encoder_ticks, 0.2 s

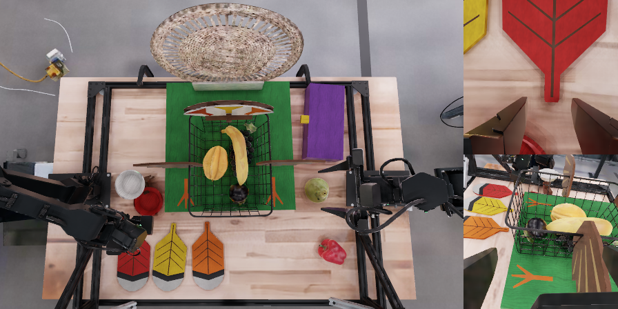R joints 3 37 53 -45 3 -7, -3 -221 307, 0 88 -48, 99 7 13, 79. L joints -28 67 34 -50 11 61, -117 311 59, -23 0 -97, 0 100 0, 32. Camera -2 -3 920, 13 -1 -99, 0 -100 1
2084,2464,2657,1535,2084,1964,79,1731,2816,2438,1485,2179,2746,32

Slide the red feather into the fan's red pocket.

2084,2464,2657,1535,2084,1964,80,1720,2814,2431,1479,2172,2743,32
